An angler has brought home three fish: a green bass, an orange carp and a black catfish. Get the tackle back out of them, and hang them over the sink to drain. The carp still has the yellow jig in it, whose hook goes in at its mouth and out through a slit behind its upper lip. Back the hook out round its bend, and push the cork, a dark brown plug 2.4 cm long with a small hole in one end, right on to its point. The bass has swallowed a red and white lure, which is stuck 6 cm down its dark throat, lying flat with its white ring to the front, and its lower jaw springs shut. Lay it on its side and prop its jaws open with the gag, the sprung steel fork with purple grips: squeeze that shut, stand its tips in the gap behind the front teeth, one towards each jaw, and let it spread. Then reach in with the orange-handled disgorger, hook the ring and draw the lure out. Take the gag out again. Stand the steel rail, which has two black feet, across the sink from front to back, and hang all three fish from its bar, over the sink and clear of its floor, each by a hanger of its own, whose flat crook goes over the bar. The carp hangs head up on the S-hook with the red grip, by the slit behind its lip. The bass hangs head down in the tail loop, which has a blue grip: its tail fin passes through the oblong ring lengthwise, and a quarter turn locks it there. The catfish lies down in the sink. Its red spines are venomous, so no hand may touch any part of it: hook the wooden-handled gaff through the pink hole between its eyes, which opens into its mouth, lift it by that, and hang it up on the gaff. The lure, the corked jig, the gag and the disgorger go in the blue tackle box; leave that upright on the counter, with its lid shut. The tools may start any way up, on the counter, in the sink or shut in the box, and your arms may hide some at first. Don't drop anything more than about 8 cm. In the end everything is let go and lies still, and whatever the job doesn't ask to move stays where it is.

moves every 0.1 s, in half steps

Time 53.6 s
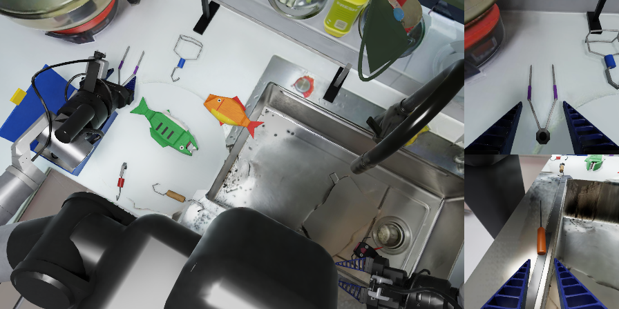C580 R560747229415549519522500598036e607658174 L431751355528556578594500466062e384686246

L503508510
L505508509
L505508511
L502506508
L502504506
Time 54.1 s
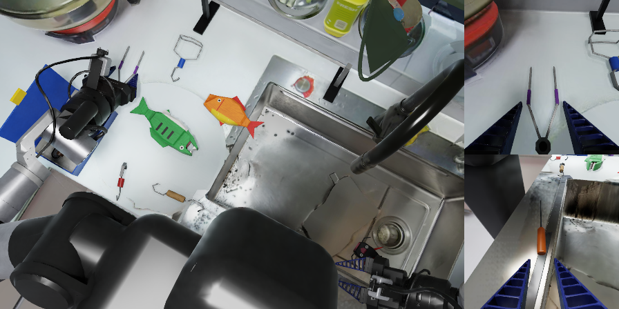C580 R560747229415549519522500598036e607658174 L432752357528556578594500467062e385688247

L502504506
L503502503500500500460
L500502500500500500460
L500502500500500500460
L500502500500500500470
